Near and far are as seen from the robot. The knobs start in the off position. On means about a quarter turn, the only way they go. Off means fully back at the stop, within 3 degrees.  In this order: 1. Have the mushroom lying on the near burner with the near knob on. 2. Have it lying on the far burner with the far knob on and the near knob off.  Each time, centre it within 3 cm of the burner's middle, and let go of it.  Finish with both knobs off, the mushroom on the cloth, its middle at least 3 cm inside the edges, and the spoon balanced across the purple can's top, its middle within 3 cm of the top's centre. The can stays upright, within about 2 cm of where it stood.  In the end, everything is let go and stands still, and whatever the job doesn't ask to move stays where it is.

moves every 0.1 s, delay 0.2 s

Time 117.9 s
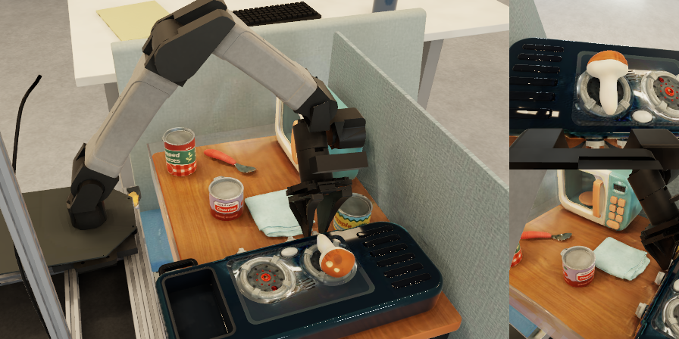C538 R528666414515569429406487468025

R501502499
hold
hold
hold
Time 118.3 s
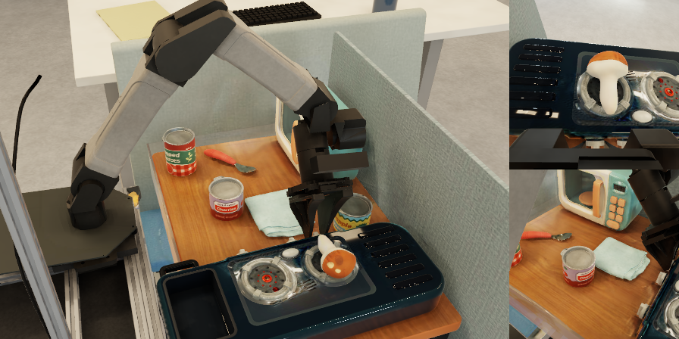C538 R528666413515568429406487468025

hold
R500502501501500500519
R499502500501501500519
R498501501500500500512
R496499502
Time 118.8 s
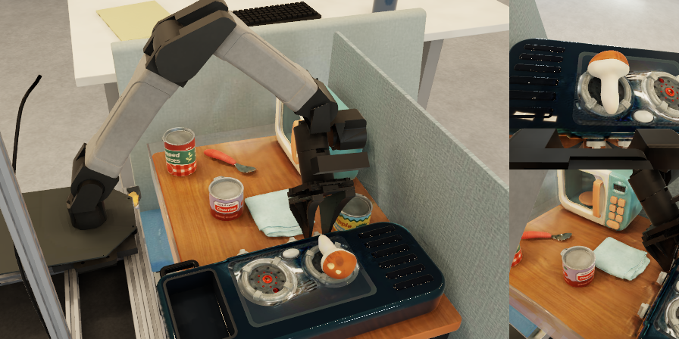C538 R529666413516568429406488468047

R495499502
R495499502
R495499502
R493499507500500502500
R492498511
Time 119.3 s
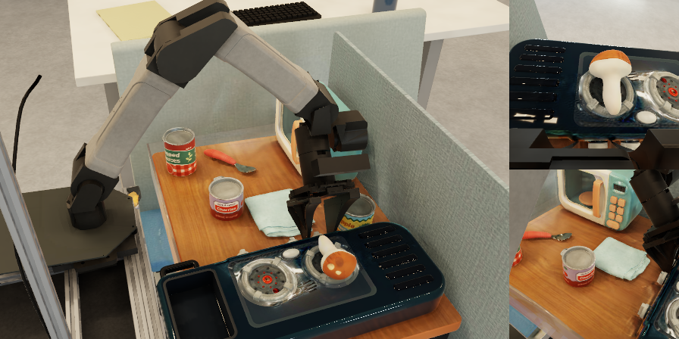C538 R529667413515568429406488468045

R493497514
R495496516501500501500
R497496512
R499496507
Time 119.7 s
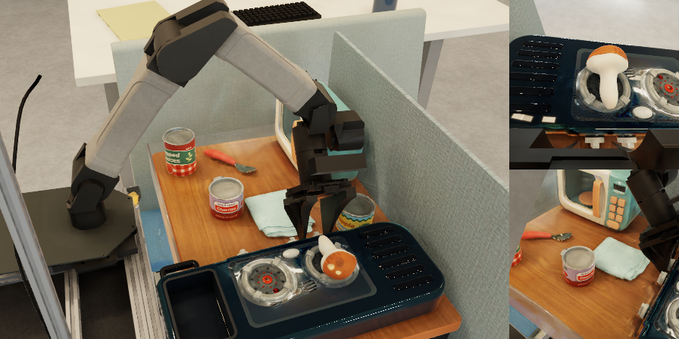C538 R527667415515568428406486468045

R501497505
R502497505
R503497505
R503496505
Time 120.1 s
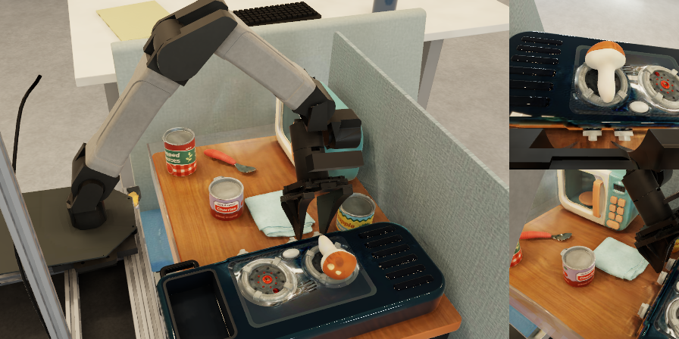C538 R526667415514568428406486468045

R503497505
R503498505
R502500504
R500500503
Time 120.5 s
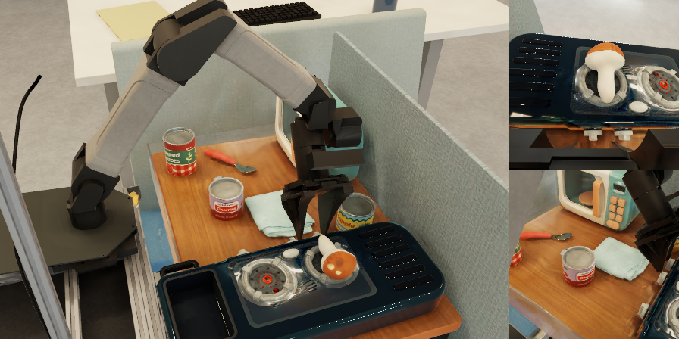C538 R527666416514568428406487469045

hold
hold
hold
hold
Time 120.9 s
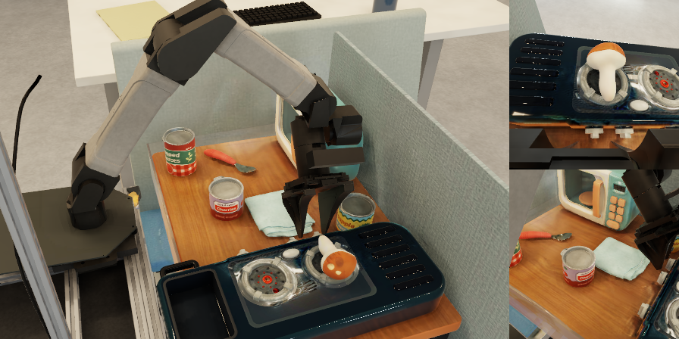C538 R527666417514569429406487468045

hold
R496483500503500501500
R491465500506500502500
R495440498511499500500
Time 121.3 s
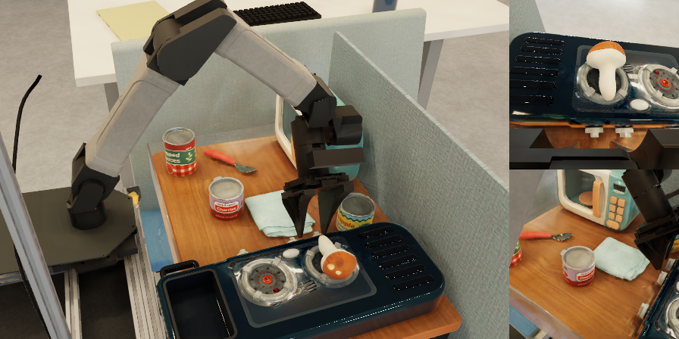C538 R527666417514569429406486468045

R502416496516498496500
R514424476517499492500
R519446456516499490500
R507480454510500497500
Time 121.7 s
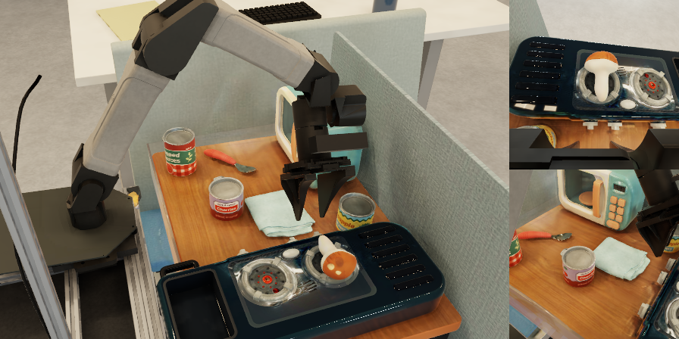C538 R528649418516578439406493467045

R501501465506500501500
R500503486503497500500
R501502498502496499500
R500502499501497499500
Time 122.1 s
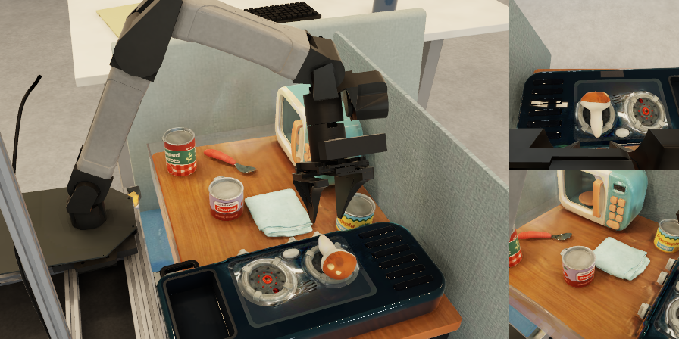C538 R530644404514582445404497471045

R499501498
R499500497
R499500497
R499498497
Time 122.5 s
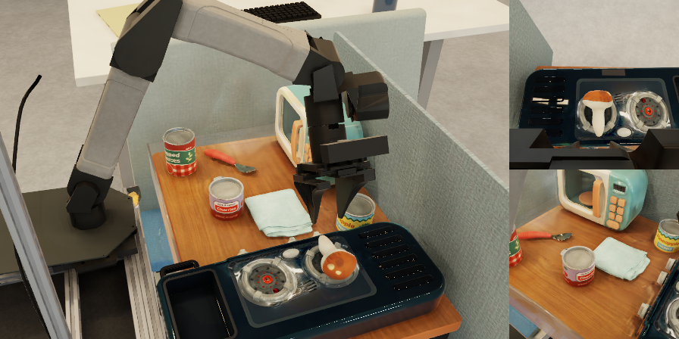C538 R530645405515583446405497469045

R501496498
R502494498
R501493498
R500494498
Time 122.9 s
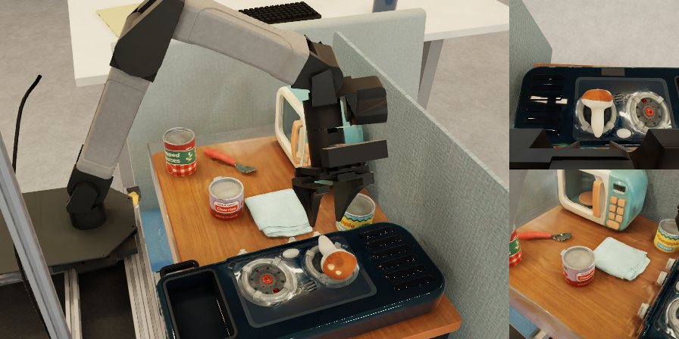C538 R530646405515583446406497467045

R500496499
R499499499
R499501499
R499501499
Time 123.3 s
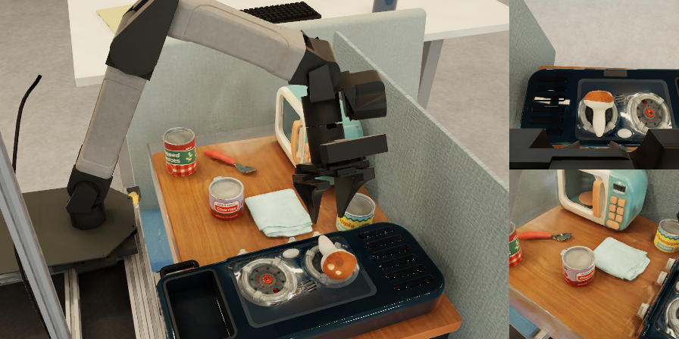C538 R530644405518583446406499467045

R499501499
R499501499
R499501499
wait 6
R501508491500501500500
R504514483500502499500
R504520480
R505524481
R507525487500499500500
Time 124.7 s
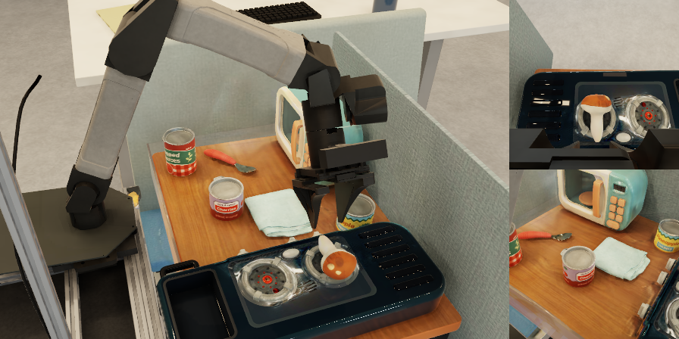C538 R530646400516582446404499471045

R509526490
R508526493
R503528494500498502500
R501523497500498503500
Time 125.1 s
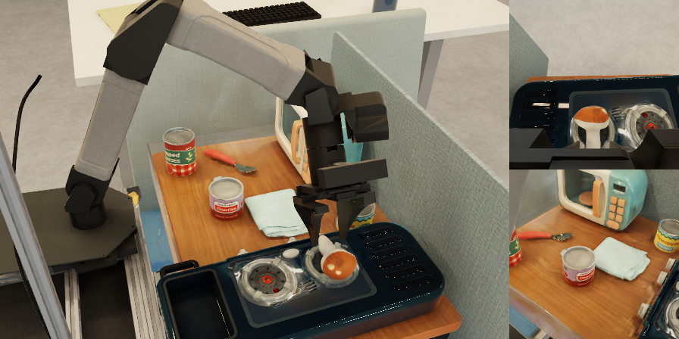C538 R531650396517582445404500472045

R502518499500498503500
R503514500
R503514501
R503513501
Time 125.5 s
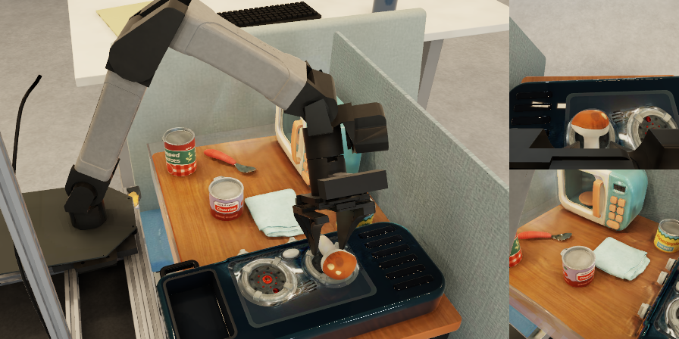C538 R530652395516582445404499471045

R503513501
R503511501
R502506501
R502501501
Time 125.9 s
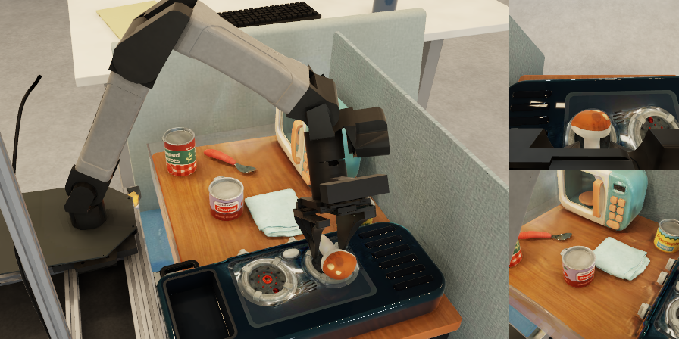C538 R530655395514582445404497471045

hold
hold
hold
R502499501
